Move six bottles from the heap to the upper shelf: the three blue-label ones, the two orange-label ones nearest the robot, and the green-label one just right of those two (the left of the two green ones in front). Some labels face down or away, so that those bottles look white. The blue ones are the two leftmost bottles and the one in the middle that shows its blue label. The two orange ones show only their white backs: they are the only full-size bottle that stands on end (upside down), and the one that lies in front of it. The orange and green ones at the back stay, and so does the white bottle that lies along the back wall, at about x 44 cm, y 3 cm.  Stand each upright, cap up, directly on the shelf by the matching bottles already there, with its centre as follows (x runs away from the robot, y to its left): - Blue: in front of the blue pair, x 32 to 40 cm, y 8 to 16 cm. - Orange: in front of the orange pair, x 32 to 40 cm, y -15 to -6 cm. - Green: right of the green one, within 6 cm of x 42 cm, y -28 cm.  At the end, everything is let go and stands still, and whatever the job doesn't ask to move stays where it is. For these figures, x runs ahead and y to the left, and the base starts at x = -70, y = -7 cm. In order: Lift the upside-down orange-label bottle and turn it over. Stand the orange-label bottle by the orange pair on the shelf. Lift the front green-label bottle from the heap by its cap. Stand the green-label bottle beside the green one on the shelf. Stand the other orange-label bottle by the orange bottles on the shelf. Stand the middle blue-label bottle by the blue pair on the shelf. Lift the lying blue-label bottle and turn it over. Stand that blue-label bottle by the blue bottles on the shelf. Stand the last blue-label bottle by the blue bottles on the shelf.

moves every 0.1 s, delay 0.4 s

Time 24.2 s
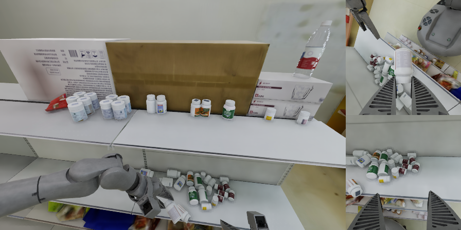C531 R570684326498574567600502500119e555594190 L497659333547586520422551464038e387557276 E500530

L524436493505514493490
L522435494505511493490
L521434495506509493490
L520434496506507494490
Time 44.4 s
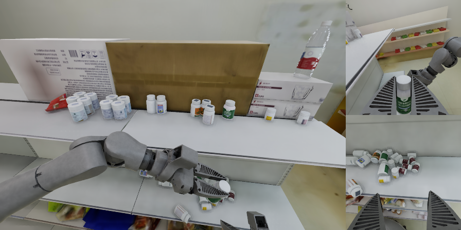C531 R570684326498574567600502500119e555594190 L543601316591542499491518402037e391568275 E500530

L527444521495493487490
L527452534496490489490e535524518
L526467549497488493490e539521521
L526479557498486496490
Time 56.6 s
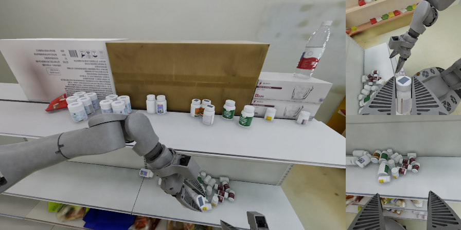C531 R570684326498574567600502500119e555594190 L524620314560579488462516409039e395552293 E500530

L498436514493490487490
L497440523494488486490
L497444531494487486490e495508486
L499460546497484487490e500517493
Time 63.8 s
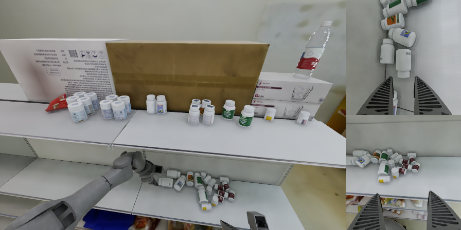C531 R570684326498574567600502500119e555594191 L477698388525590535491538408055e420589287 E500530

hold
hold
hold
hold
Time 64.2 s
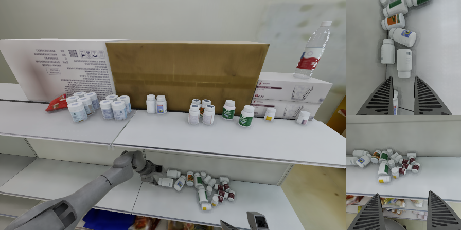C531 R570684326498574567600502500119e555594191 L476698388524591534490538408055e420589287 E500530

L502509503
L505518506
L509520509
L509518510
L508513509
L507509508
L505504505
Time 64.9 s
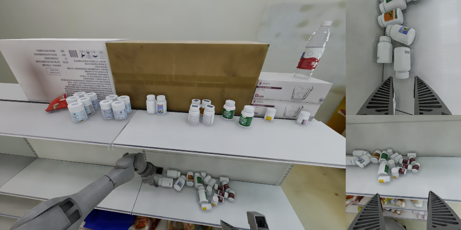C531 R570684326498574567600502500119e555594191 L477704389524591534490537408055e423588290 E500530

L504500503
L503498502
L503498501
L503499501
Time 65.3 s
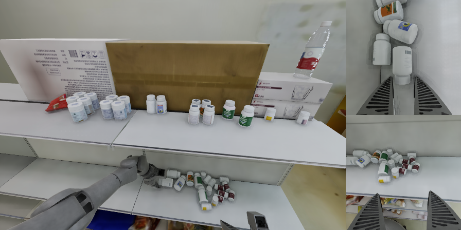C531 R570684326498574567600502500119e555594191 L478709392523591534490537408055e429587295 E500530

hold
hold
hold
hold
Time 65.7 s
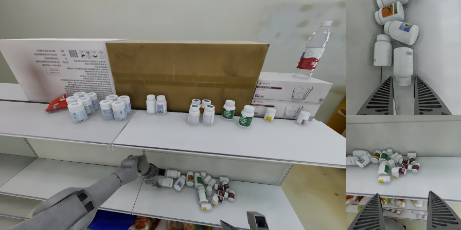C531 R570684326498574567600502500119e555594191 L479709392524591534490537408055e430587295 E500530

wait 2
L500500500500500499460
L500500500500500499460
L498500500500499500463
L498500501500499500464
L498500500500500500464
L497490499500500501490
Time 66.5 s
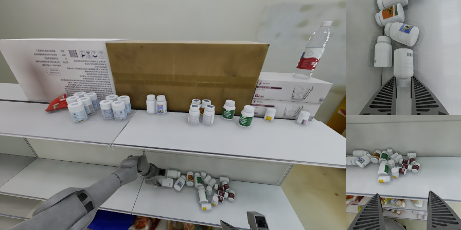C531 R570684326498574567600502500119e555594191 L480709392525591534490537408037e430587295 E500530

L496479498
L496468491501501499490
L496462483503502497490
L500459467508508492490
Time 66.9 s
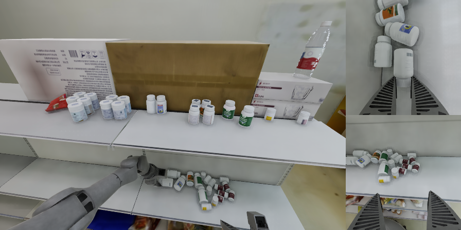C531 R570684326498574567600502500119e555594191 L480708392525591534490537408037e429587294 E500530

L504459453511513487490
L505463442513517487490
L507465438513519488490
L509466436512520490490
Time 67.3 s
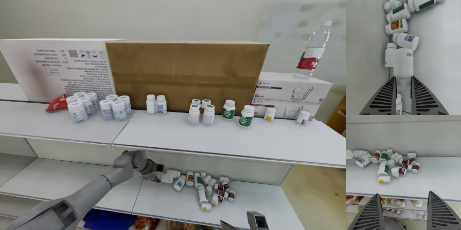C531 R570684326498574567600502500119e555594191 L480693389530588538489543410037e417589284 E500530

L508465437513519491490
L510463438513519492490
L510464437512520493490
L510460441513521493490
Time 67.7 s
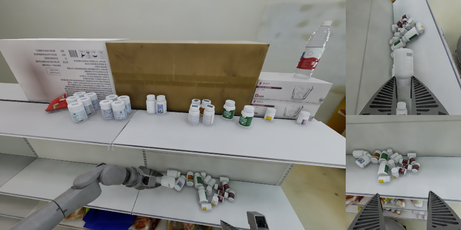C531 R570684326498574567600502500119e555594190 L484674370555571544480563425037e397585261 E500530

L509457443513521494490
L510451451514520494490
L511447457514520494490
L510442468515518495490
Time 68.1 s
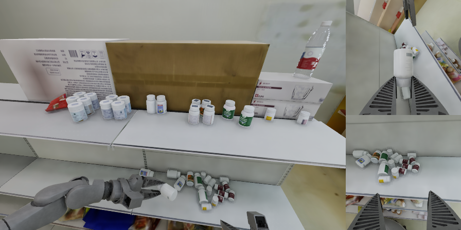C531 R570684326498574567600502500119e555594190 L488656348574554540471580447037e386572249 E500530

L510439477516517495490
L510437483517515495490
L508434490519513495490e499499495
L506434493519512496490e499501495
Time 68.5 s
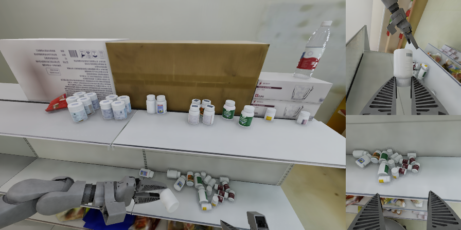C531 R570684326498574567600502500119e555594190 L492633331588539528468591475037e381561246 E500530

L506433497520510497490
L504432505523508498490
L502434509524506499490
L498440526527502502490
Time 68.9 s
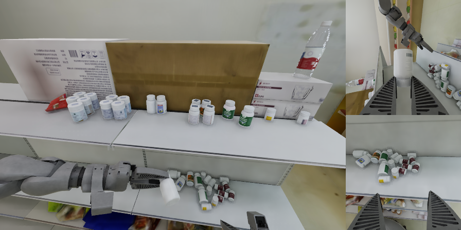C531 R570684326498574567600502500119e555594190 L494606326595527518472596506037e379556245 E500530

L495447539529499504490e499494509
L492455553531494506490e500495510
L490465560531491508490
L490474563530490510490
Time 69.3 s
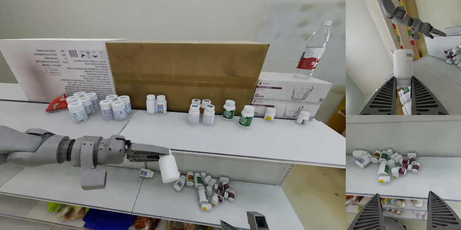C531 R570684326498574567600502500119e555594190 L495580330596521516474588540037e379555245 E500530

L490479565529489511490
L489484564528489513490
L488489563527488514490
L489494556523489513490
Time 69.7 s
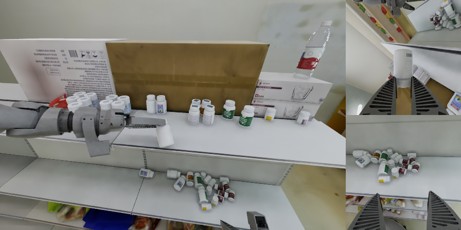C531 R570684326498574567600502500119e555594190 L490566352591522534460560569037e379555249 E500530

L491497546519490511490
L493497534514492508490
L496497523510495506490e501498507
L498497512506497503490e500496504
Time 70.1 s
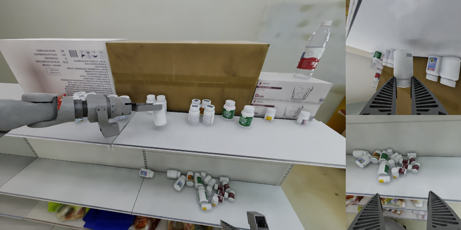C531 R570684326498574567600502500119e555594190 L485564379579523557439522576037e380556255 E500530

L499495504
L500498501
hold
hold
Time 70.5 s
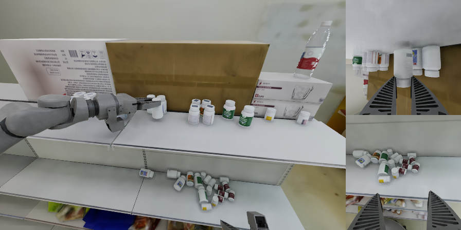C531 R570684326498574567600502500119e555594190 L482565391570520568430501572037e381557259 E500530

L504504504501500501506
L508510508
L506508508
L503505506
L501503503
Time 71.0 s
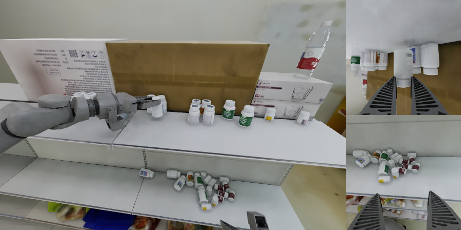C531 R570684326498574567600502500119e555594190 L482565392570520569430500571037e381557259 E500530

hold
L501499500500501500514
L501499500500501500514
L500499500500500500509
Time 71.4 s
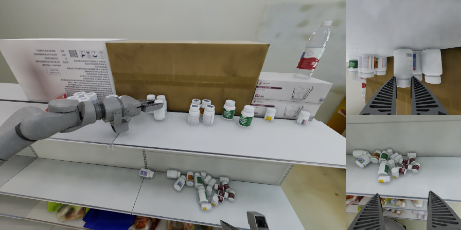C531 R570684326498574567600502500119e555594190 L484569394570520569430499571037e382558261 E500530

hold
hold
hold
hold
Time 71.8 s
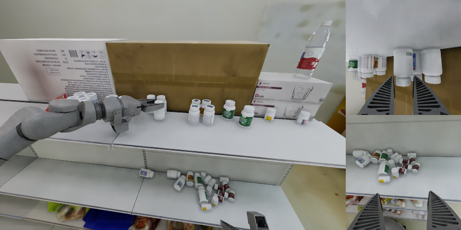C531 R570684326498574567600502500119e555594190 L484569395570520569430499571049e382558262 E500530

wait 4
L491497492
L482494483
L480495466498502496500
L481495453496504491500
L495503444491506479500
L508506440488508468500
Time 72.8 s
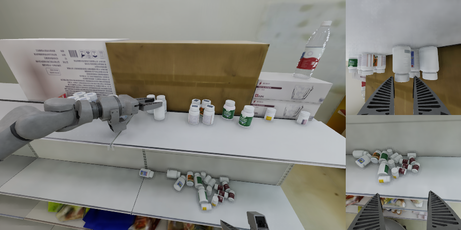C531 R570684326498574567600502500119e555594190 L481566393569519570429498571049e381558258 E500530

L511506447488506464513
L510507456489504463513
L509508458488504463507
L506507459486503464500e526526457
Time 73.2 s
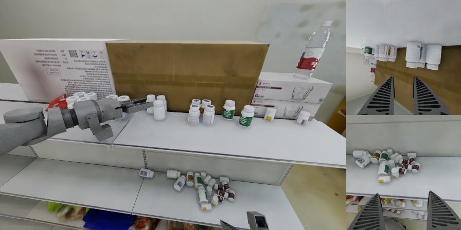C530 R570684326498574567600502500119e555594191 L476560375576507564436517575049e381562240 E500530

L504510460484502466500e524516456
L502513461483502467500
L501517463481503467500
L499519466479503468500
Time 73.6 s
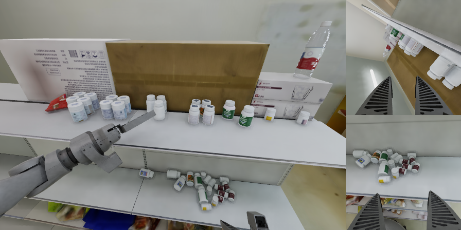C530 R570684326498574567600502500119e555594191 L481562356577476560461558572061e391579223 E500530

L499524469478504470500
L500527471477505471500
L499535477476505472500
L499540481475505473500
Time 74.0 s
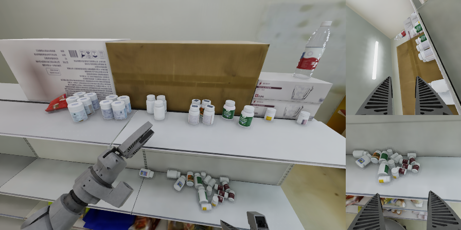C530 R570684326498574567600502500119e555594191 L482567341563458565500584554061e401583206 E500530

L500546486473504474500
L501550489473505475500
L501553492473505476500e497496498
L503555494472505476500
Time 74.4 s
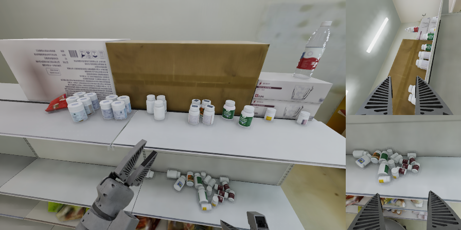C530 R570684326498574567600502500119e555594191 L482578331549457576541588523061e407581195 E500530

L505560498471504478500
L506563501471503479500
L508566510471502482500
L511566519471501484500
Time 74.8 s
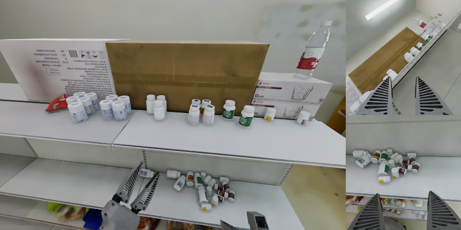C530 R570684326498574567600502500119e555594191 L481598328541473587572568488061e408580192 E500530

L513562529474501488500
L515557536477501492500
L516554541478499496500
L517552542479499498500
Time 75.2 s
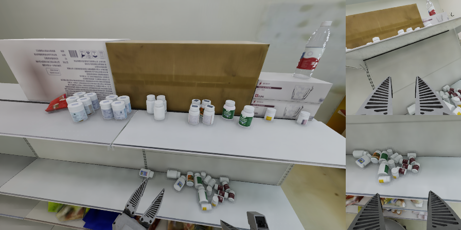C530 R570684326498574567600502500119e555594191 L484625330539499592588531463061e408582195 E500530

L518550543480499502500
L519550544481499505500
L520549545482499509500
L520549546482500512500
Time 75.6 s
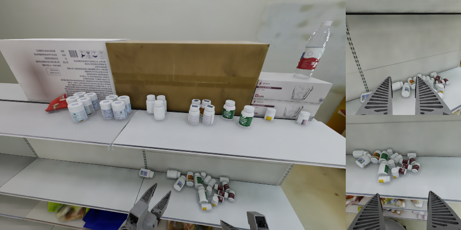C530 R570684326498574567600502500119e555594191 L490650344540527587590506457061e411591205 E500530

L518546547483501517500
L517545547483502521500
L514534541486503521500
L511523536489503520500
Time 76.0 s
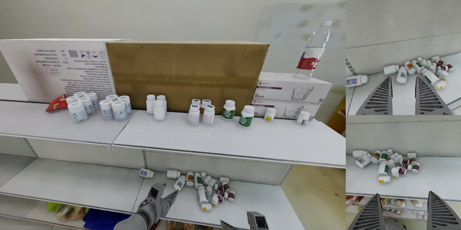C530 R570684326498574567600502500119e555594191 L498674359536555575590501456061e421604227 E500530

L506514525492503515500
L504506518495502510500
L499502510498501505500
L499500504
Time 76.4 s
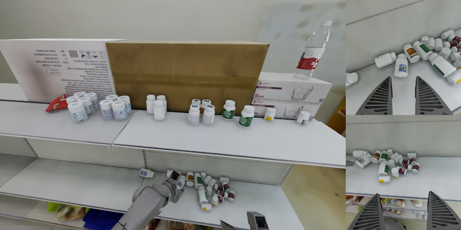C530 R570684326498574567600502500119e555594191 L506693373520579558586514451061e437608260 E500530

L497501500
L497501500
L498501500
L498501499
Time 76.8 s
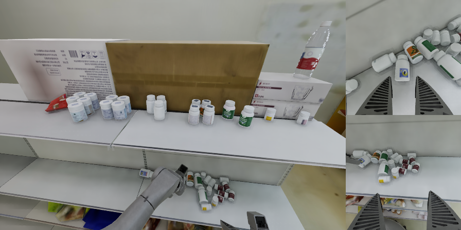C530 R570684326498574567600502500119e555594191 L508696378513584552583520447061e446603275 E500530

L498501499
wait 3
L500512507
L500524514500501500500
L503526518
L504524519
L506517515
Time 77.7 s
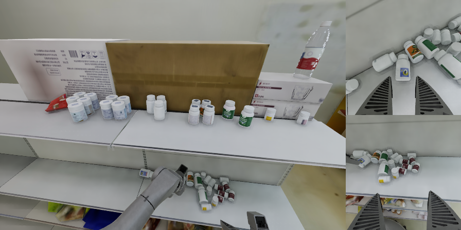C530 R570684326498574567600502500119e555594191 L507697379512585552582521447061e446603276 E500530

L506511512
L505504508
L504499504
L503498502
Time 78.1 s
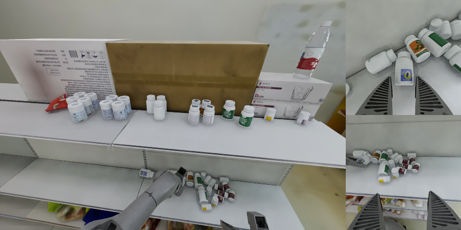C530 R570684326498574567600502500119e555594191 L507708384512585551582521447061e449600282 E500530

L502499501
L502499501
L502499501
hold
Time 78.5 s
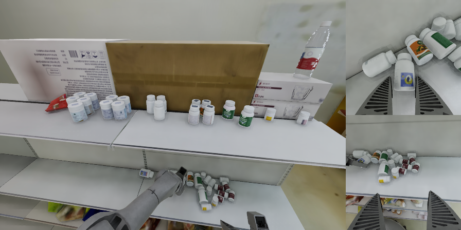C530 R570684326498574567600502500119e555594191 L508710387512585552582521447061e452598285 E500530

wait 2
L501500500500500500460
L501500500500500500460
L500500500500500500460
L500500500500500501460
L500500500500500501460
hold
L498490498
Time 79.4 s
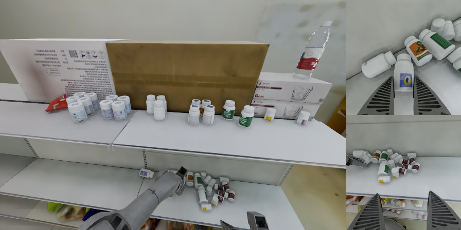C530 R570684326498574567600502500119e555594191 L508710387512585552582521446050e452598285 E500530

L498480496500498500490
L493472490501503501490
L489468485503509502490
L482479482503521505490
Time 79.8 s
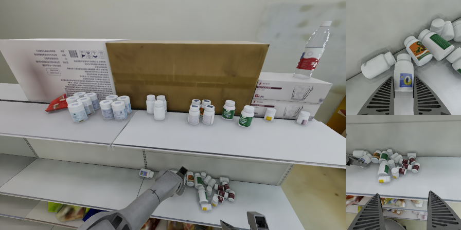C530 R570684326498574567600502500119e555594191 L509709387512585552582521446050e451598285 E500530

L476491482502531508490
L467498489501533508490
L467499495501534507490
L467501494500534505490
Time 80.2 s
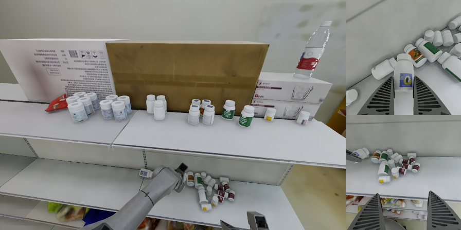C530 R570684326498574567600502500119e555594191 L509697382517583553575523438050e442600281 E500530

L468501494499533503490
L468501492498530502490
L471500490498528500490
L474502489498525498490
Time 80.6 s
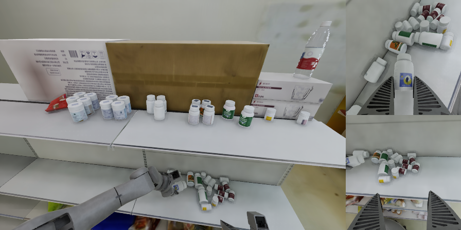C530 R570684326498574567600502500119e555594191 L502698373534586539534527410050e420590286 E500530

L476504487498522496490
L481509488499517496490
L486513489499513496490
L494516493499507498490
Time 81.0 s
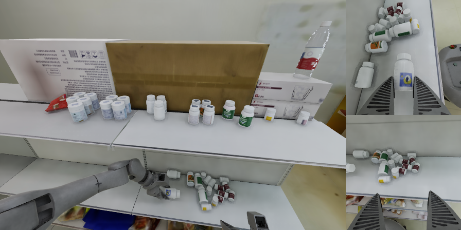C530 R570684326498574567600502500119e555594191 L492700367546587518492524403050e412579292 E500530

L500517499
L504515502
L504512502
L504505502
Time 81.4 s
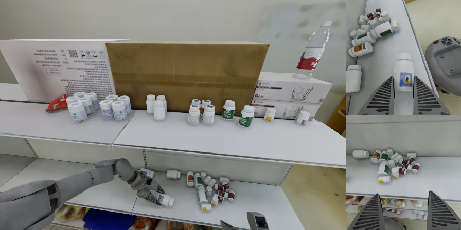C530 R570684326498574567600502500119e555594191 L484704361553585504471523407050e417577297 E500530

L504500502
hold
hold
hold
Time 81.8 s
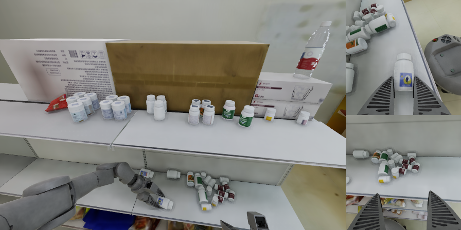C530 R570684326498574567600502500119e555594191 L484710361553585504471523407050e425578301 E500530

L500500500500500500520
L500500500500500500520
L500500500500500500518
hold
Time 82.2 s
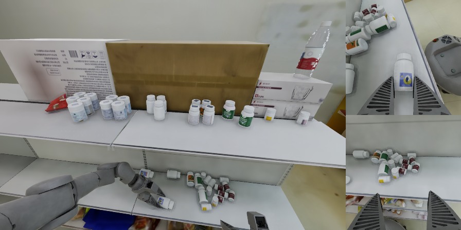C530 R570684326498574567600502500119e555594191 L485710361553585504471523407050e426578301 E500530

hold
hold
hold
L501499500501499502500
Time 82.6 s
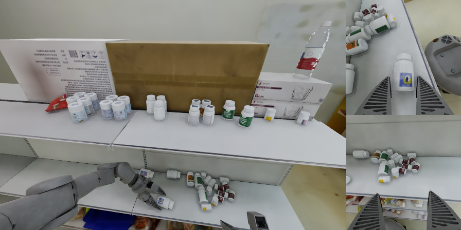C530 R570684326498574567600502500119e555594191 L485710361553585504471523407067e426578301 E500530

L503499499502499505500
L501499496502497509500
L502498496503497511500
L504498493504496513500
L507498492504496515500
L513499490504495518500
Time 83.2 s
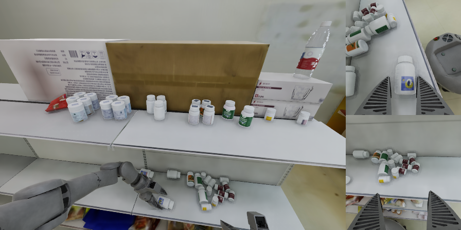C530 R570684326498574567600502500119e555594191 L487709362549587506470523408067e421579298 E500530

L518499492506494520500
L524499492506494520500
L525500494507494521500
L522499497506495516492
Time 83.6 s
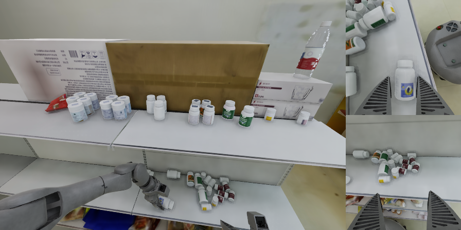C530 R570684326498574567600502500119e555594191 L488709360529595514470523407067e418581294 E500530

L520498497504496511492
L510498500502498506500
L506498499
hold
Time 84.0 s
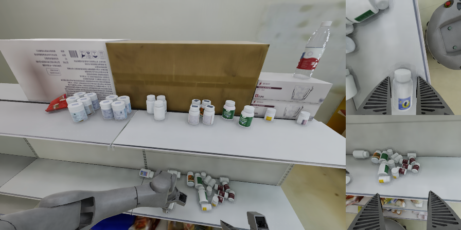C530 R570684326498574567600502500119e555594191 L495710357498597524470523407066e435586298 E500530

L498500498
L498500499
L498500499
hold
